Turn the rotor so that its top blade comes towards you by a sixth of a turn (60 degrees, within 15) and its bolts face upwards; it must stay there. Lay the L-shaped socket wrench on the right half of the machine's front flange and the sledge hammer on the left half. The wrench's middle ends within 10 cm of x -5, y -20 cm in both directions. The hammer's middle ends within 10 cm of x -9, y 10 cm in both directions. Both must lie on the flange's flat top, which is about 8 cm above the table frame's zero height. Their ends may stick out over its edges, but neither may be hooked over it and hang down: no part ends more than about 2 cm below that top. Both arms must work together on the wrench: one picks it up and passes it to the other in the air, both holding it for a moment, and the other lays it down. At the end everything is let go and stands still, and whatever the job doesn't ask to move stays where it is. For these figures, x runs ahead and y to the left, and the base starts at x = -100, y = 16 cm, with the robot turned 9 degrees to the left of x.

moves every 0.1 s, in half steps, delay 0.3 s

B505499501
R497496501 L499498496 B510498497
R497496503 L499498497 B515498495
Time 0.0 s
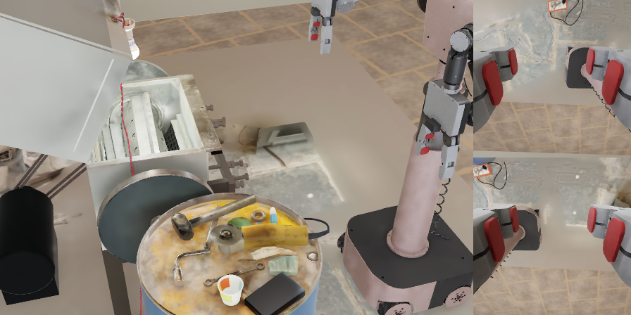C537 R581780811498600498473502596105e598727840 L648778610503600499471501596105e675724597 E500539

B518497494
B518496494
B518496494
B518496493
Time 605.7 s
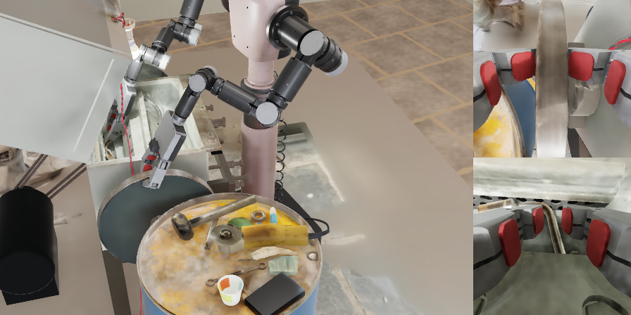C537 R360864767459591490472498596032e429772832 L418821637454588488475500597012e521755643 E490560

R498504499
R499504497
R499506497
R498504499
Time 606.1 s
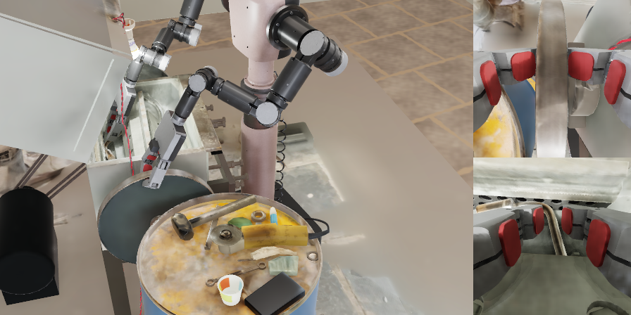C537 R359865767459591490472498596032e429771831 L418821637454588488475500597012e521755643 E490560

R498504499
R499504497
R499506497
R499506497
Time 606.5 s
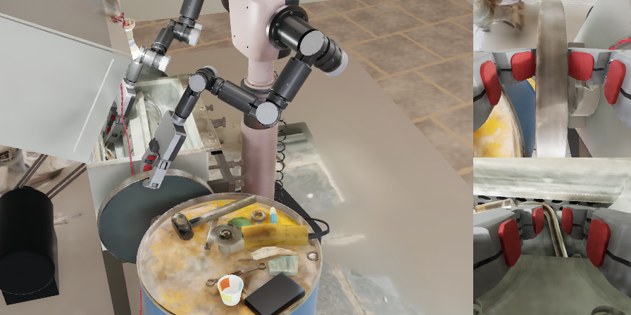C537 R359866766459591490472498596032e429771831 L418821637454588488475500597012e521755643 E490560

R498504499
R498504499
hold
hold
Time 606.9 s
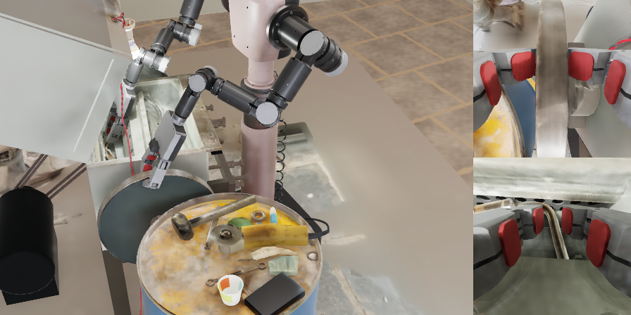C537 R359867766459591490472498596032e429771830 L418821637454588488475500597012e521755643 E490560

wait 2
R501504498
R499506497
R498504499
R498504499
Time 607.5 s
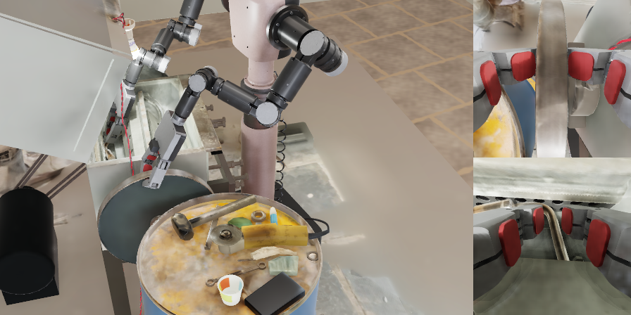C537 R358867766459591490472498596032e429771830 L418821637454588488475500597012e521755643 E490560

R498504499
R498504499
R499506497
R499504497
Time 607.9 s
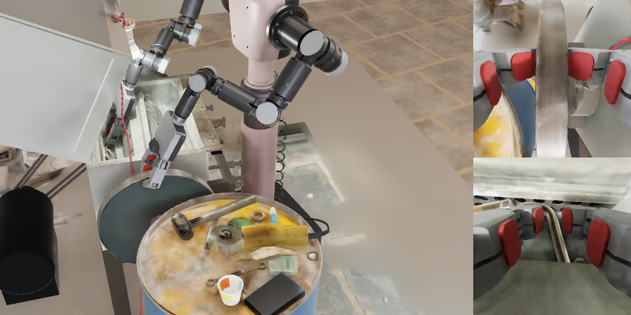C537 R358868766459591490472498596032e429770830 L418821637454588488475500597012e521755643 E490560

hold
hold
hold
hold
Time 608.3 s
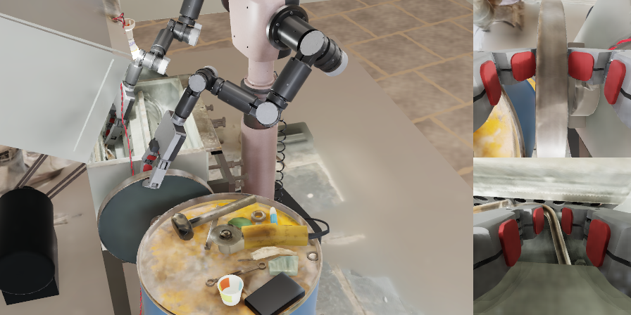C537 R358869766459591490472498596032e429770829 L418821637454588488475500597012e521755643 E490560

R501502496
R503502492498500499500
R503502492
R502502494498500499500
R503500492
R502502494498500499500
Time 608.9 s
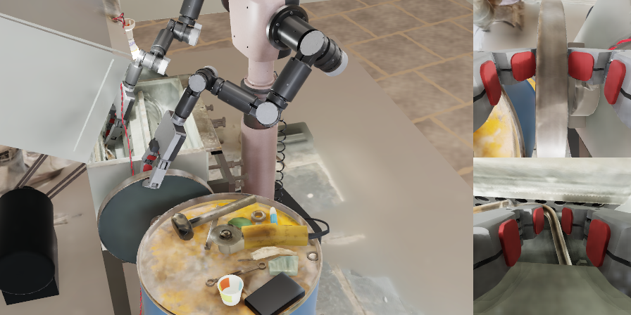C537 R358869765459591489472499596032e429770829 L418821637454588488475500597012e521755643 E490560

R499502496
R501502496498500499500
R502500494
R501502496
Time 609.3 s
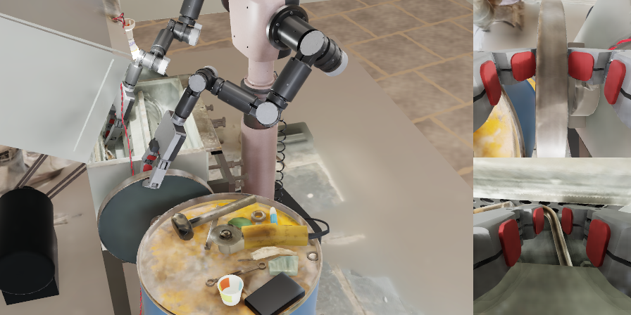C537 R358869763459591488472500596032e429770829 L418821637454588488475500597012e521755643 E490560

hold
R501500496498498499500
R502500494
R501502496
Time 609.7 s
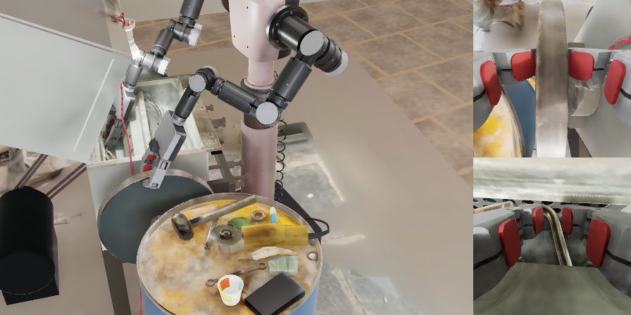C537 R358869763460591487472501596032e429770829 L418821637454588488475500597012e521755643 E490560

R501502496
R502500494498500499500
R500500494
R499502496
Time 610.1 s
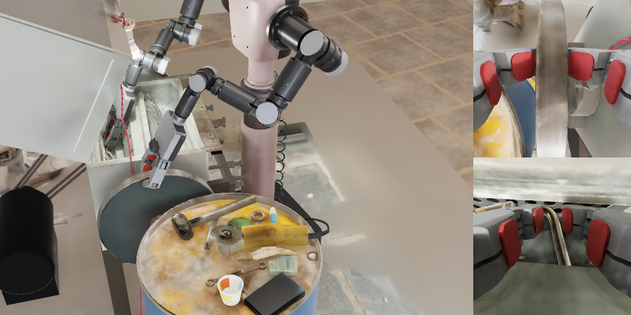C537 R359869762460591486471502596032e429770829 L418821637454588488475500597012e521755643 E490560

hold
hold
hold
hold
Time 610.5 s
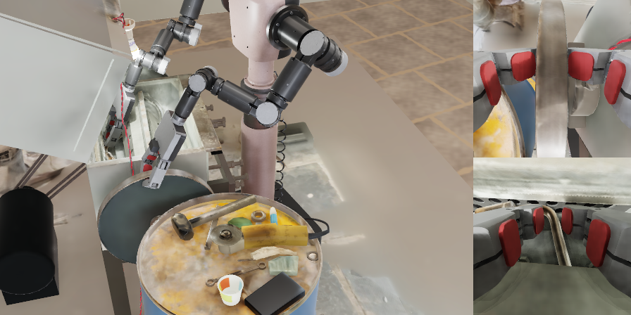C537 R359869761460591485471503596032e429770829 L418821637454588488475500597012e521755643 E490560

R501500496498500499500
R502500494
R501500492498498499500
R501502492
R502502494498500499500
R501502496
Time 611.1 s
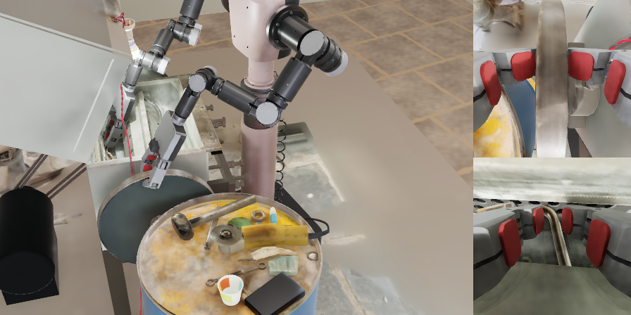C537 R359869760460591485471504596032e429770829 L418821637454588488475500597012e521755643 E490560

R502500494
R502500494498498499500
R502502494
R500502494
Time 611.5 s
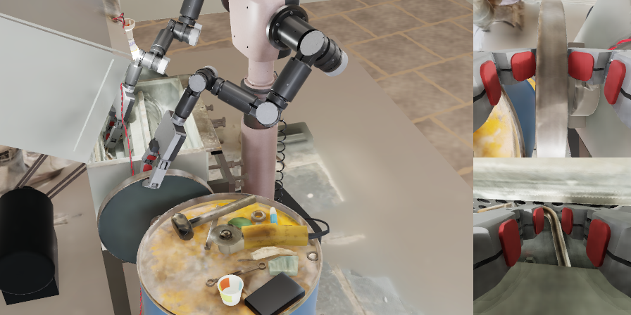C537 R359869758461591483471505595032e429770829 L418821637454588488475500597012e521755643 E490560

R501500496
R501500498
R501502496498500499500
R502502494
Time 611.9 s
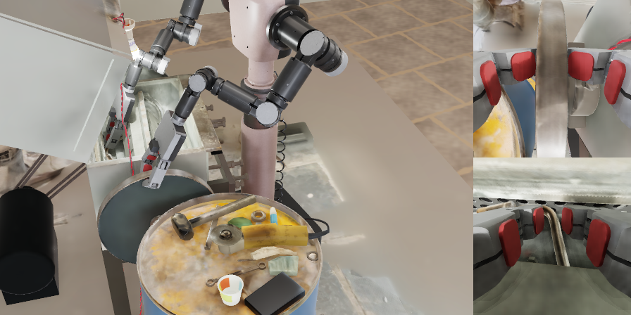C537 R359869758461591482470506595032e429770829 L418821637454588488475500597012e521755643 E490560

R501500496
R500500494498498499500
R500500494
R501502496
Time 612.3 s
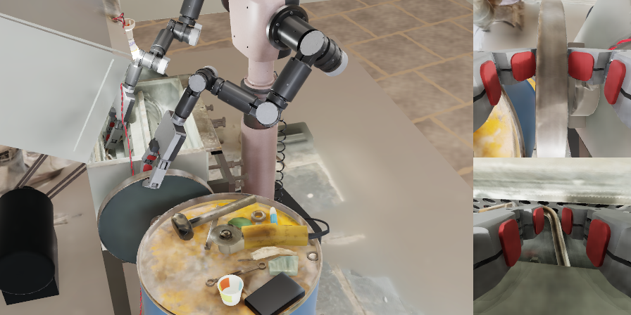C537 R360869757462590481470507595032e429770829 L418821637454588488475500597012e521755643 E490560

hold
hold
hold
hold
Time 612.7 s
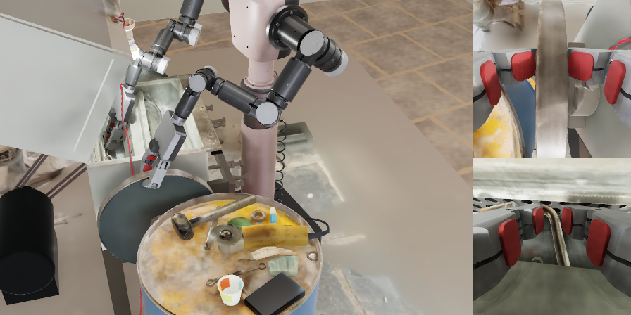C537 R360869756462590480469508595032e429770829 L418821637454588488475500597012e521755643 E490560

R501500498
R501500496498500499500
R502500494
R501500496
R501502496
R501502496
R501500496498498499500
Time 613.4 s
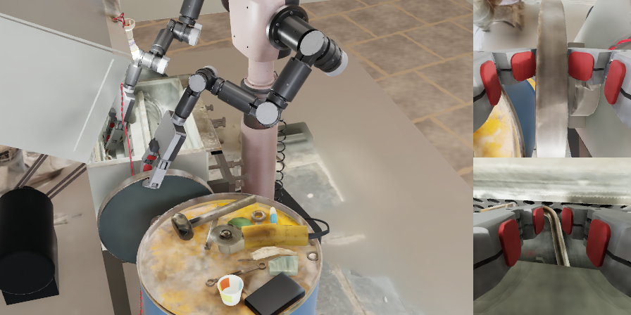C537 R360869755462590480469509595032e429770829 L418821637454588488475500597012e521755643 E490560

R502500494
R500500494
R501502496
hold
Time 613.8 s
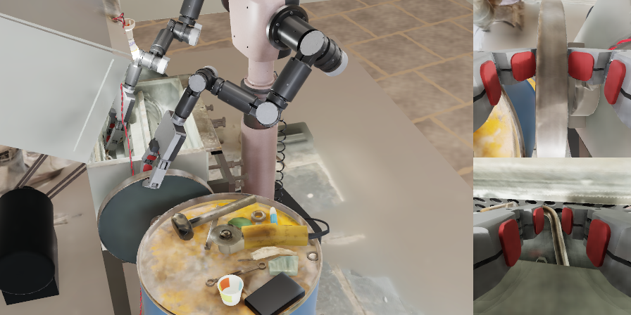C537 R360869754463590479469509595032e429770829 L418821637454588488475500597012e521755643 E490560

hold
hold
hold
R501500496
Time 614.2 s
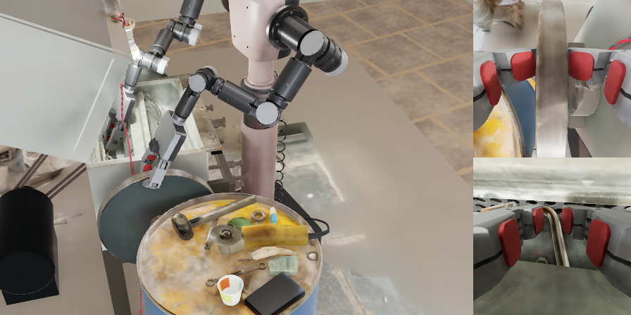C537 R360869754463590479469509594032e429770829 L418821637454588488475500597012e521755643 E490560

R502500494498500499500
R501502496
R499502496
R501500496498500499500
R501500496
R502500494
R501502498500498500500
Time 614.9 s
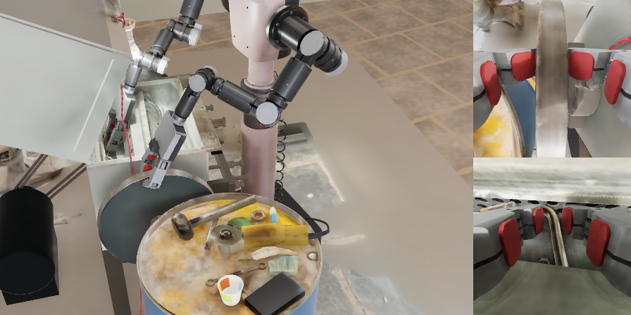C537 R361869753463590478469510594032e429770828 L418821637454588488475500597012e521755643 E490560

hold
hold
hold
hold
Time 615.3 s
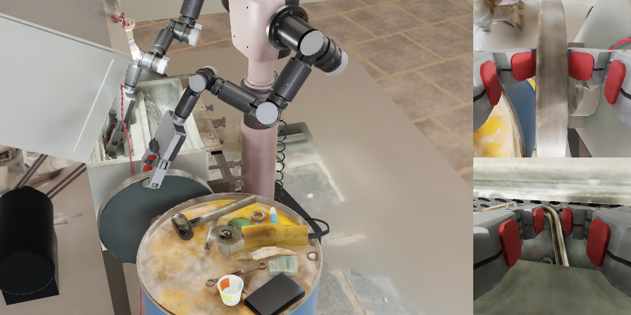C537 R361869752463590477468511594032e429770829 L418821637454588488475500597012e521755643 E490560

R501500496
R502500494498500499500
hold
R499502497497500501500
R501502496
R503502497
hold
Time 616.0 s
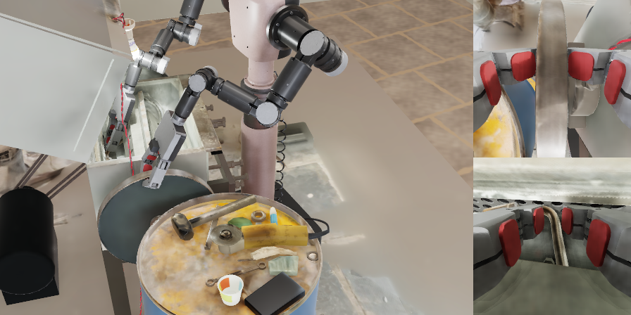C537 R361869752463590476468512594032e429770829 L418821637454588488475500597012e521755643 E490560

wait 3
R499502497498498499500
R499502496
R501500496
R502500494
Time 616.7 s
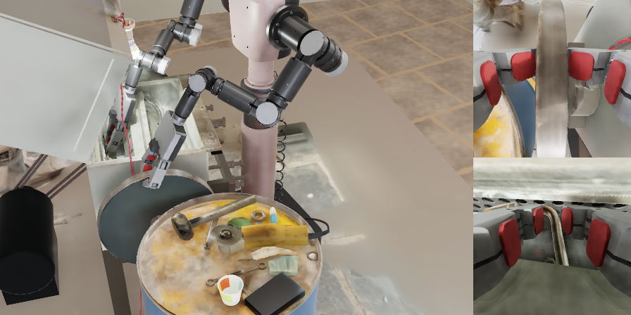C537 R361869751463590475468513594032e429771829 L418821637454588488475500597012e521755643 E490560

R502500494
R501500496
hold
hold
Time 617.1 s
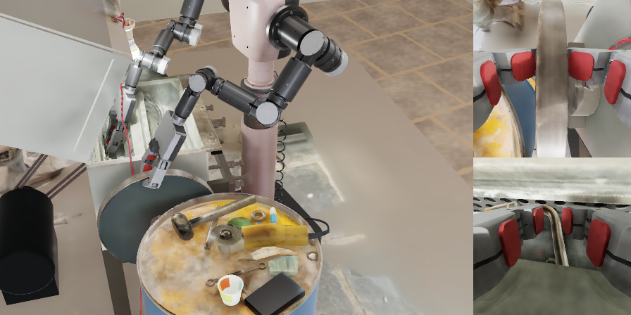C537 R362869751464590474468513594032e429771829 L418821637454588488475500597012e521755643 E490560

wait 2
R499502497
R499502496
R502502494498500499500
R502500494
R501500496
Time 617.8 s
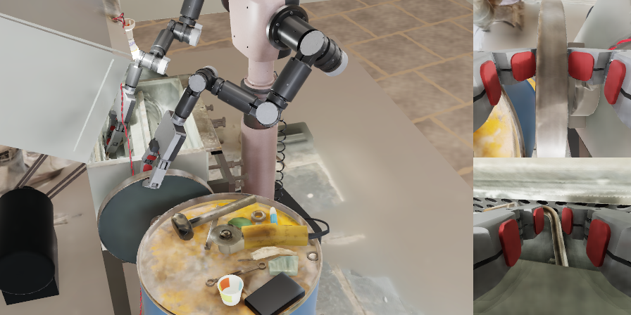C537 R362869750464590474467514594032e429770829 L418821637454588488475500597012e521755643 E490560

R501502496
hold
hold
hold
